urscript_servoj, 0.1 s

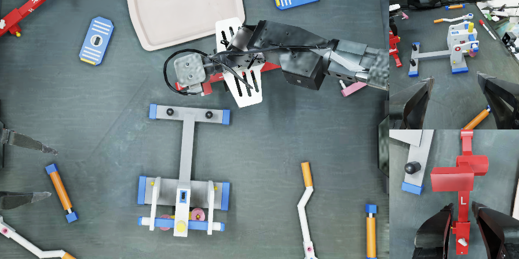R joints -23 16 15 9 51 -42, 137 -68 51, -6 17 -98, 97 26 -1, 22. L joints -15 -64 74 22 14 -24, -42 228 187, -15 -91 -39, -99 16 1, 58. Camera 3 6 871, 3 -2 -100, 0 -100 2
servoj([-0.4051, 0.2815, 0.2555, 0.1579, 0.8854, -0.7332]) # right
rq_move(159) # right
servoj([-0.2625, -1.1129, 1.2922, 0.3892, 0.2427, -0.4229]) # left
rq_move(5) # left

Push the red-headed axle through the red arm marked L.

servoj([-0.4098, 0.2339, 0.2204, 0.1470, 0.9575, -0.7219]) # right
rq_move(117) # right
servoj([-0.2441, -1.0632, 1.2382, 0.3698, 0.2732, -0.4026]) # left
rq_move(0) # left
